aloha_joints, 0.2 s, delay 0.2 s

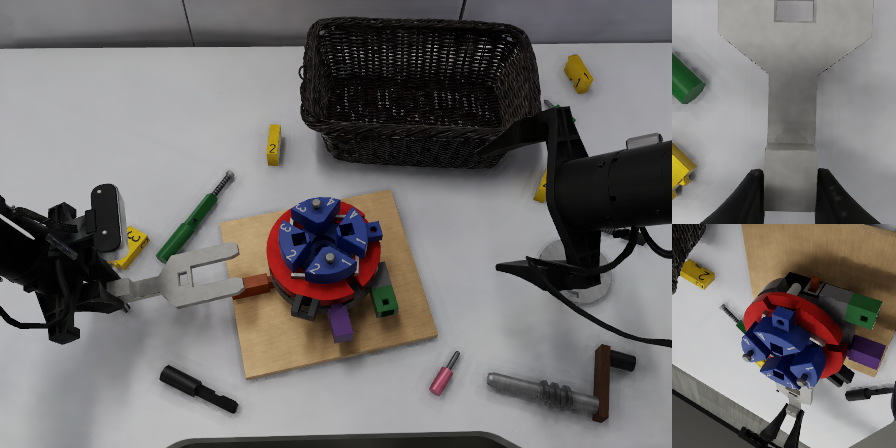R joints 15 75 -56 33 50 71, 283 -146 212, 34 54 -77, -86 -17 -49, 99. L joints 4 90 -44 -26 46 102, 266 241 68, 7 -35 -94, -98 -22 1, 20. Camera -9 9 698, 50 -1 -87, -1 -100 1
[0.075, 1.578, -0.776, -0.458, 0.811, 1.787, 0.20, 0.269, 1.306, -0.972, 0.578, 0.879, 1.238, 0.99]

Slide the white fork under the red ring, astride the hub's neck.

[0.019, 1.583, -0.755, -0.488, 0.763, 1.761, 0.00, 0.269, 1.306, -0.972, 0.578, 0.879, 1.238, 1.00]
